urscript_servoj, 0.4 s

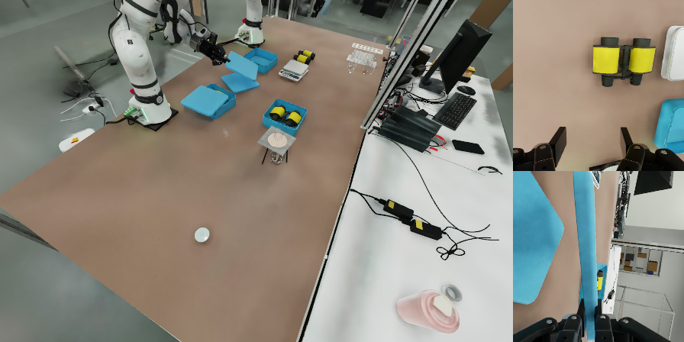R joints 54 33 50 -134 -85 79 63, 150 -76 148, 97 0 -26, 26 14 96, 13. L joints 3 -8 15 -133 -6 108 22, 403 627 242, -22 -23 -95, -1 -97 24, 62. Camera 828 -1101 776, -23 55 -80, 88 46 7
servoj([0.9365, 0.5777, 0.8759, -2.3307, -1.4914, 1.3765, 1.1010]) # right
rq_move(216) # right
servoj([0.0468, -0.1449, 0.2552, -2.3130, -0.0997, 1.8927, 0.3804]) # left
rq_move(76) # left

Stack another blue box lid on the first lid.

servoj([1.0547, 0.7696, 0.7663, -2.2071, -1.5474, 1.3020, 1.1864]) # right
rq_move(255) # right
rq_move(75) # left
